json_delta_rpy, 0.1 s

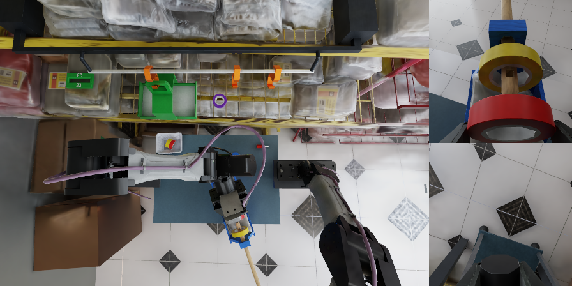R -427 -158 102, -26 -10 -96, -33 94 -1, 22. L -130 -55 99, -84 -28 -47, -33 94 2, 51. Camera 0 -4 775, 13 2 -99, 1 -100 -2

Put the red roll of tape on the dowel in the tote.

{"right": {"grip": 0.22}, "left": {"position": {"x": 0.3, "y": 0.4, "z": -0.3}, "rotation": {"roll": 0.1, "pitch": 0.1, "yaw": 0.0}, "grip": 0.11}}
